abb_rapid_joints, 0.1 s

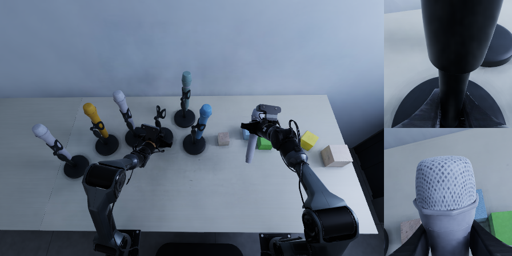R joints 11 95 -69 4 29 13, 441 -227 206, 64 13 -76, -5 -98 -21, 38. L joints -11 119 -50 12 -31 -8, 474 189 66, 81 -24 -53, -28 -96 1, 16. Camera 4 1 967, 48 4 -87, 2 -100 -3
T_ROB_R: MoveAbsJ [11.0,94.8,-69.3,3.7,29.2,12.7], vmax, fine, tool0;
T_ROB_R: g_MoveTo 38.2;
T_ROB_L: MoveAbsJ [-11.3,119.2,-50.5,11.5,-31.1,-8.1], vmax, fine, tool0;
T_ROB_L: g_MoveTo 15.7;

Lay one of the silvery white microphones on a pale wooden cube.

T_ROB_R: MoveAbsJ [6.7,97.7,-71.9,4.3,33.4,10.7], vmax, fine, tool0;
T_ROB_R: g_MoveTo 0.0;
T_ROB_L: MoveAbsJ [-9.6,120.5,-53.7,12.7,-34.5,-7.5], vmax, fine, tool0;
T_ROB_L: g_MoveTo 0.0;
